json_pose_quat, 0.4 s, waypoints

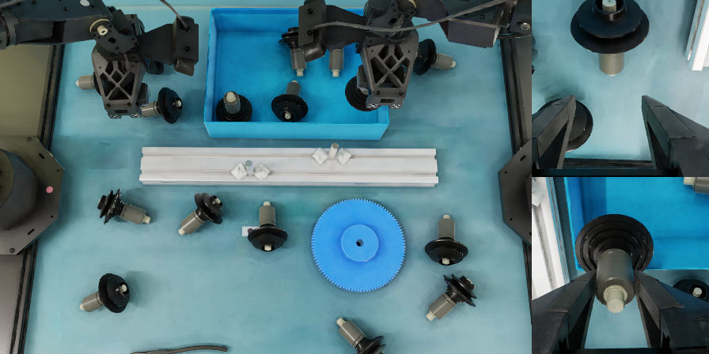R 152 -138 151, 0 2 -100, 100 -2 0, 26. L 160 229 98, 1 0 -100, -100 -5 -1, 43. Camera -184 3 801, 27 3 -96, 1 -100 -2
{"right": {"position": [0.152, -0.138, 0.151], "rotation": [0.006, -0.714, -0.701, -0.006], "gripper": 0.026}, "left": {"position": [0.160, 0.229, 0.098], "rotation": [0.000, -0.725, 0.689, -0.003], "gripper": 0.043}}

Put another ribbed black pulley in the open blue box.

{"right": {"position": [0.152, -0.138, 0.080], "rotation": [0.004, -0.714, -0.701, -0.001], "gripper": 0.000}, "left": {"position": [0.161, 0.229, 0.027], "rotation": [0.000, -0.725, 0.689, 0.002], "gripper": 0.056}}
